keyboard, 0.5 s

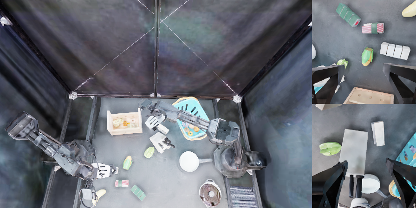R 31 959 331, 2 100 -3, 72 1 70, 64. L -216 937 84, 37 93 1, -93 37 3, 64. Camera 1142, 1 90 43, 100 -2 0

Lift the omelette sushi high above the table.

R> d13 f49 w40 k2 e1 l3 L> a7 r4 s20 i9 e14 j9
